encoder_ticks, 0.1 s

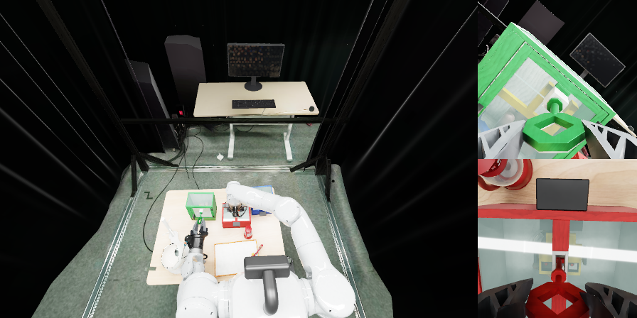R joints -2 -99 -30 -52 0 -30 60, 476 83 141, 6 -2 -100, 1 100 -2, 42. L joints 122 -71 -95 -102 -61 -13 -16, 405 291 167, 100 -4 -1, -3 -76 65, 42. Camera -57 72 1274, 64 -1 -77, -3 -100 -1
2028,925,1704,1459,2052,1709,2727,42,3438,1236,971,892,1355,1896,1865,42

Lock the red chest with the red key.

2041,935,1709,1432,2058,1722,2732,0,3438,1236,971,892,1355,1896,1865,0
